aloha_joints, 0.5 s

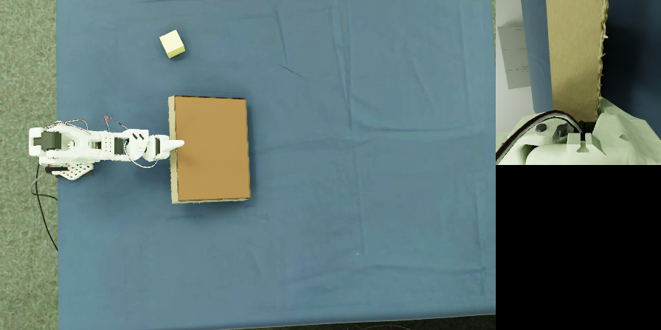R joints 0 -22 72 -20 3, 243 -1 63, 87 0 -49, -49 -1 -87, 111. Camera 334 -131 1209, 3 8 -100, 100 -3 3
[0.004, -0.387, 1.257, -0.356, 0.057, 0.98]

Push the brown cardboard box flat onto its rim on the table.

[0.004, -0.361, 1.084, 0.185, 0.060, 0.99]
